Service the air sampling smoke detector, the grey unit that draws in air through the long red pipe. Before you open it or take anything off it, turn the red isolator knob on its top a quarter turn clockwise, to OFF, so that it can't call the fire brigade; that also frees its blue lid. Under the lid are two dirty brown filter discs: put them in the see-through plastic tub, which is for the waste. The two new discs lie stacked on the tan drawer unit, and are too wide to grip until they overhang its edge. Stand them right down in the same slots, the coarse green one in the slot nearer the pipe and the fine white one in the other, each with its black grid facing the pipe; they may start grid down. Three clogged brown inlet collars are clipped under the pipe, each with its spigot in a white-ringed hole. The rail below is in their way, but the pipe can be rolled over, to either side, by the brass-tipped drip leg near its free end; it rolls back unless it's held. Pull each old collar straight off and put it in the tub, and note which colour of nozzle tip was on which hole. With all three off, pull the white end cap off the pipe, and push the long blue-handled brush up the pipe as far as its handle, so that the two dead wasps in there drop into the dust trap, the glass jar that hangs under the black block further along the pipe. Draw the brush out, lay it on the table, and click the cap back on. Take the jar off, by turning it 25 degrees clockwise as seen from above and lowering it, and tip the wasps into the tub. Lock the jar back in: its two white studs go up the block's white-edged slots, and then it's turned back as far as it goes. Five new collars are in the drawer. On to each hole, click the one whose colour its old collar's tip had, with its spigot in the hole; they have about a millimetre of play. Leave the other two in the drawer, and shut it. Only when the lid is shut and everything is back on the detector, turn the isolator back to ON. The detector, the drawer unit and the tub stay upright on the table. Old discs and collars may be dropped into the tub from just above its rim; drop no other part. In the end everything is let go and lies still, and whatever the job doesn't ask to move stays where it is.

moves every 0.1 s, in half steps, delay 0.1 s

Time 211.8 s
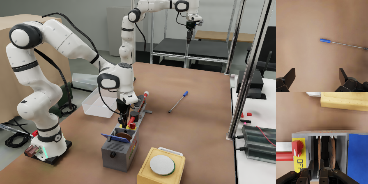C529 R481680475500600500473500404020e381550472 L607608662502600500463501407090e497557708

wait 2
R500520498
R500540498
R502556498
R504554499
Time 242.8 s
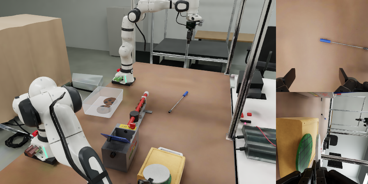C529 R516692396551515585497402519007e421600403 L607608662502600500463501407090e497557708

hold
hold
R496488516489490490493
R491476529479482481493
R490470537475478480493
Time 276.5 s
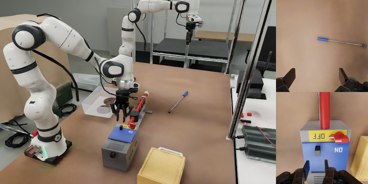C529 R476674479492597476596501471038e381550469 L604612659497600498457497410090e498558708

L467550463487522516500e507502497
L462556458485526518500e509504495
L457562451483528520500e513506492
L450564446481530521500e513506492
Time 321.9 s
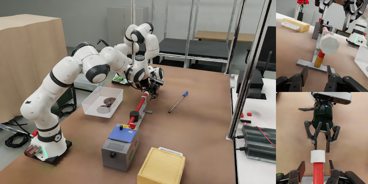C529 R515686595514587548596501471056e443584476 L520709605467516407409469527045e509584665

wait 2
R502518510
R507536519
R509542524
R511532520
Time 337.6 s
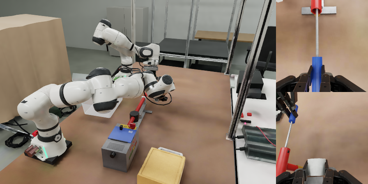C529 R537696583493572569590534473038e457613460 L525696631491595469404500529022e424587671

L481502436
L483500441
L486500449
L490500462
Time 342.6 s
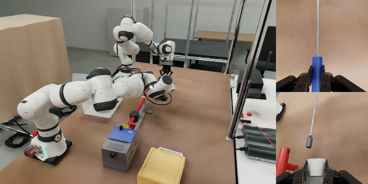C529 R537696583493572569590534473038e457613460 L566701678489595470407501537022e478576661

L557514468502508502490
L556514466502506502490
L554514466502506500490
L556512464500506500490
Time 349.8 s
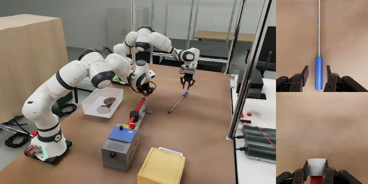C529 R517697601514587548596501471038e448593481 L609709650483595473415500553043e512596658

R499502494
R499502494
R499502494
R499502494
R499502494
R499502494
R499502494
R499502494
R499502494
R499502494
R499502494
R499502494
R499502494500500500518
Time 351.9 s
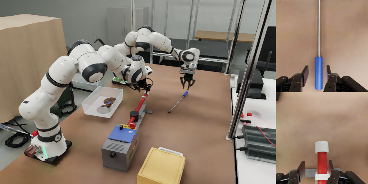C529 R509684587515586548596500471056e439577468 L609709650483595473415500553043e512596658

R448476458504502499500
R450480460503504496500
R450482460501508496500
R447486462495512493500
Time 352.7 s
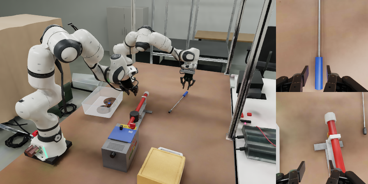C529 R488680566530589534588487455056e409557470 L609709650483595473415500553043e512596658

R456500473480528485500
R466506472480528487500
R469506475480530487500
R469508475484530483500
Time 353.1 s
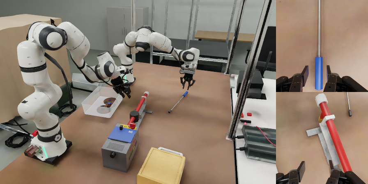C529 R480681559543589513577472443056e394552479 L609709650483595473415500553043e512596658

R467508475487530482500
R471516467495530481500
R475520464499532480500
R484524459510528477500
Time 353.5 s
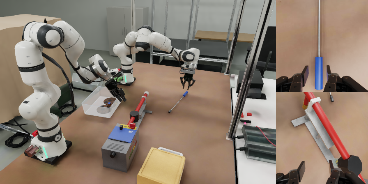C529 R474684551555583494556457429056e389552481 L609709650483595473415500553043e512596658

R488526460516526476500
R498528461524520477500
R502528464528516478500
R507528467532512479500
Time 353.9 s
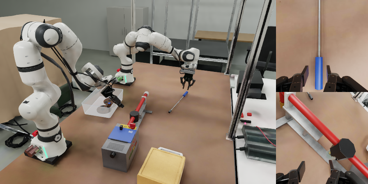C529 R473691539568572492532460414056e387552481 L609709650483595473415500553043e512596658

R509526467532510479500
R511526471534508479500
R511528471534508479500
R506518489520502489500
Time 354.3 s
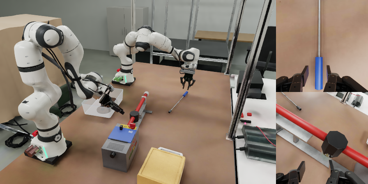C529 R476696530579561501519477404056e390552480 L609709650483595473415500553043e512596658

R504516490516502490500
R508512489520506489500
R503522482520504487500
R501516494513502494500
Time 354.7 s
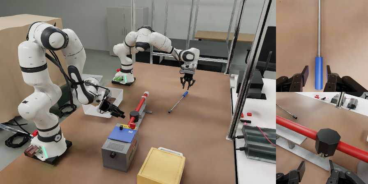C529 R477698526584554505515486402056e396553479 L609709650483595473415500553043e512596658

R504508501511502496500
R502506498511502496500
R501510492511502494500
R501512494511502496500
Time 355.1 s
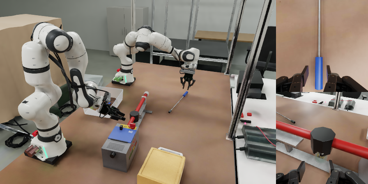C529 R478700524587549507511494401056e402554477 L609709650483595473415500553043e512596658

R501510496509502495500
R501510496509502495500
R500510498509502495500
R500508502e529510484
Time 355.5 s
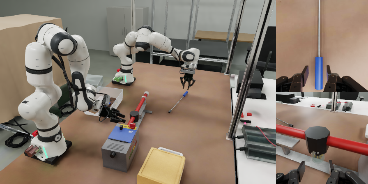C529 R479702521589545508509499400056e407556475 L609709650483595473415500553043e512596658

R499504506e516506486
R499502506
R497500508
R496500510
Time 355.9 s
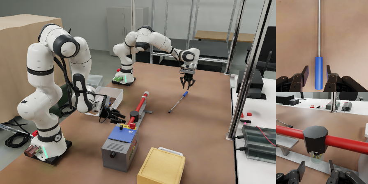C529 R479702521589545508509500400056e410557474 L609709650483595473415500553043e512596658

R497502508
R497502504
hold
hold
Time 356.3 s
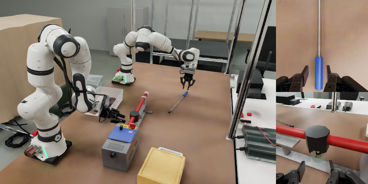C529 R479702522589545509510500400056e411557473 L609709650483595473415500553043e512596658

hold
R520516503
R540532504
R554542502
R552540502e589556451
R543524509e561544457
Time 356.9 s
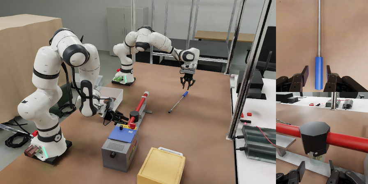C529 R486709522589545508509500400056e424564469 L609709650483595473415500553043e512596658

R538522504
R534518505
R533514507
R521510505e522522477
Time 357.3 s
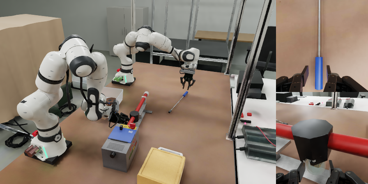C529 R494713523589545508509500400056e433572463 L609709650483595473415500553043e512596658

R510506502e517518470
R502500498500498500460
R500496500500498500460
R499496504500498500460
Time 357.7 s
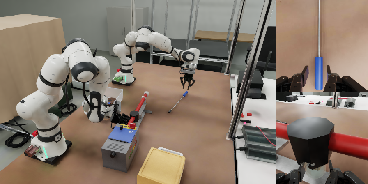C529 R496714524589546509510500400045e437575459 L609709650483595473415500553043e512596658

R500496500500500498460e504506484
R500496500500516498460e517520493
R500498498500532500460
R500498498498542500490
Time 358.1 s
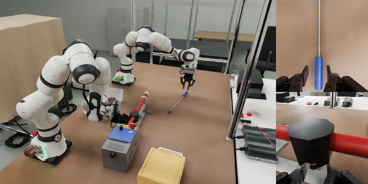C529 R496714523589546499498501400045e439578459 L609709650483595473415500553043e512596658

R500498498498540500490
R500498498498538500490e536548518
R500498498498536500490e534550513
R500498498498522500490
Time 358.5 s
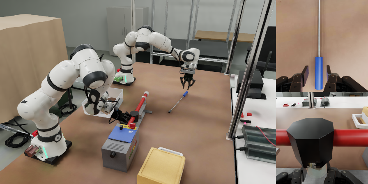C529 R496714523585546474470500404045e445585464 L609709650483595473415500553043e512596658

R500498498498508500490
R500508498
R502520498e516528490
R502528500e522540489
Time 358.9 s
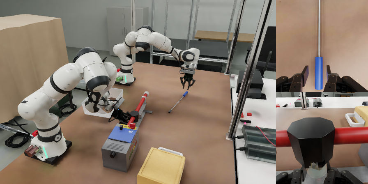C529 R496716523584546471467499406044e448590465 L609709650483595473415500553043e512596658

R502530498
R502514500
R504500503
R478496509500498498490
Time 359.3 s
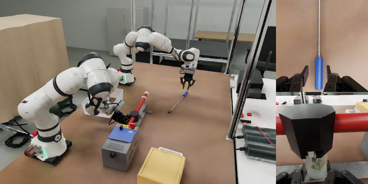C529 R496720523584546471467499406044e451595464 L609709650483595473415500553043e512596658

R452498509500494498490
R440496509500494498490e506510501
R455494505500496498490e507516493
R471498504502498500490
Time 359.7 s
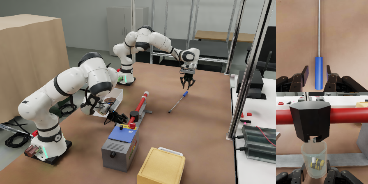C529 R486719525585545474471500404044e451596466 L609709650483595473415500553043e512596658

R486500502
R485496504
R485498504500498500490e510524485
R481498503e513532482
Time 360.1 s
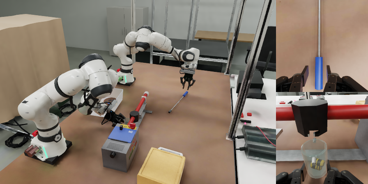C529 R482719526586546476473500404044e452598464 L609709650483595473415500553043e512596658

R486500500500498500490
R490498500
R487496506
R485496504500498498490e510526489
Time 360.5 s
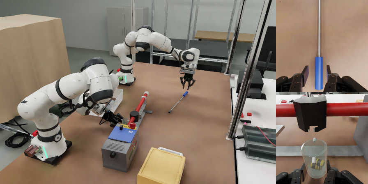C529 R479720526586546477474500404044e454602462 L609709650483595473415500553043e512596658

R490498500e511534479
R496500497
R504500499
R504496503
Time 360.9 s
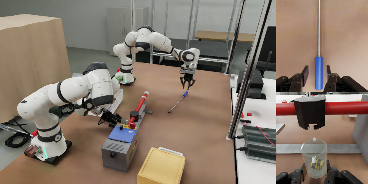C529 R478720526586546477474500403044e455606460 L609709650483595473415500553043e512596658

hold
hold
hold
hold
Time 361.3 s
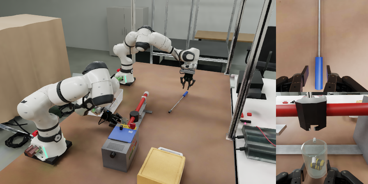C529 R478719526586545477474500403044e454604460 L609709650483595473415500553043e512596658

hold
R492462513500494498490
R484426526501488496490
R477394533499482494490
R477394531499484494490
R474408540501482494490
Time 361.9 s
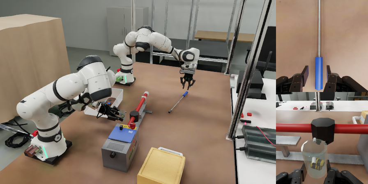C529 R474701533590542487485502401044e450595458 L609709650483595473415500553043e512596658

R471418546501482494490
R468442548501482494490
R471456546499484494490
R470468548499484494490e488476528
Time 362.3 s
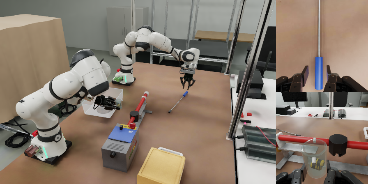C529 R467688543592538500499502400044e447588458 L609709650483595473415500553043e512596658

R470468552501484492490e486474536
R467476554501484494490
R467484556501484494490
R467488558501484494490
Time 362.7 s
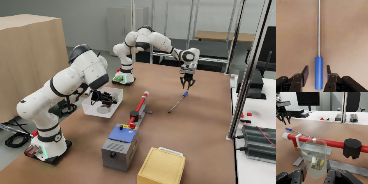C529 R461683553593534510510503401044e445585464 L609709650483595473415500553043e512596658

R469486558501484492490
R469486558501484492490e484482548
R469486558501484492490e481480546
R467488560501484494490
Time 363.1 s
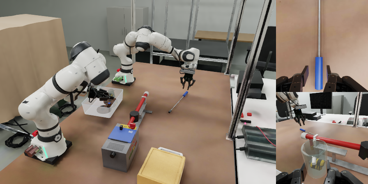C529 R453680567593529523524503403044e443584474 L609709650483595473415500553043e512596658

R467490558501484494490
R469490558499484494490
R469488558501482494490
R482492536501490496490e484488522
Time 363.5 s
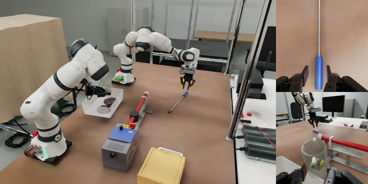C529 R445678580590526535536502407044e440582481 L609709650483595473415500553043e512596658

R488494528501492496490e483488520
R483494534501490496490
R476492539501488496490
R491496519
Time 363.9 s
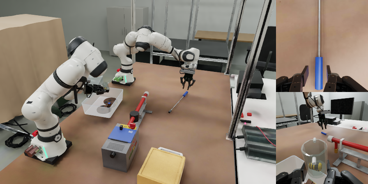C529 R442677585588524540541501409044e438580485 L609709650483595473415500553043e512596658

R495496517500496498490
R491494519501496496490
R488494523501494496490
R491496517
